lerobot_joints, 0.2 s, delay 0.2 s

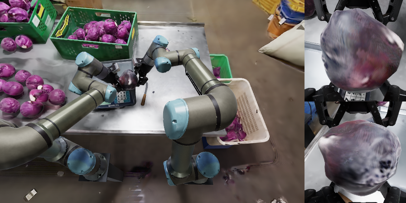R joints 102 -74 95 -105 -59 80, 488 78 198, -19 50 -85, 94 35 0, 74. L joints 67 -97 125 -138 -109 -137, 454 160 198, 16 -43 -89, -94 -35 0, 74. Camera -118 -44 1032, 48 1 -87, 3 -100 0
{"right_j1.pos": 101.9, "right_j2.pos": -74.4, "right_j3.pos": 94.6, "right_j4.pos": -104.8, "right_j5.pos": -58.7, "right_j6.pos": 80.4, "right_grip.pos": 84, "left_j1.pos": 66.9, "left_j2.pos": -96.9, "left_j3.pos": 124.6, "left_j4.pos": -137.9, "left_j5.pos": -109.1, "left_j6.pos": -136.6, "left_grip.pos": 85}

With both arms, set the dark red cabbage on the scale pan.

{"right_j1.pos": 103.1, "right_j2.pos": -72.3, "right_j3.pos": 91.4, "right_j4.pos": -105.6, "right_j5.pos": -58.5, "right_j6.pos": 83.9, "right_grip.pos": 84, "left_j1.pos": 70.7, "left_j2.pos": -94.3, "left_j3.pos": 120.9, "left_j4.pos": -134.7, "left_j5.pos": -111.0, "left_j6.pos": -130.7, "left_grip.pos": 85}
